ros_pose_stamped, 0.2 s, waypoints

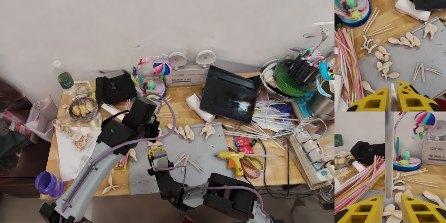R 311 76 128, 97 23 -3, 23 -97 4, 18. L 336 82 305, 53 -27 -80, -42 -91 3, 8. Camera -49 50 1061, 50 -3 -87, -6 -100 0
right_pose: {position: {x: 0.3108, y: 0.0757, z: 0.1277}, orientation: {x: -0.711, y: -0.096, z: -0.694, w: 0.068}}
right_gripper: {position: 0.0180}
left_pose: {position: {x: 0.3358, y: 0.0824, z: 0.3053}, orientation: {x: 0.928, y: -0.198, z: 0.305, w: 0.083}}
left_gripper: {position: 0.0084}

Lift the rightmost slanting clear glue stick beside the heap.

right_pose: {position: {x: 0.2823, y: 0.0489, z: 0.1307}, orientation: {x: -0.704, y: -0.080, z: -0.701, w: 0.078}}
right_gripper: {position: 0.0178}
left_pose: {position: {x: 0.3325, y: 0.0955, z: 0.3205}, orientation: {x: 0.927, y: -0.201, z: 0.307, w: 0.079}}
left_gripper: {position: 0.0000}
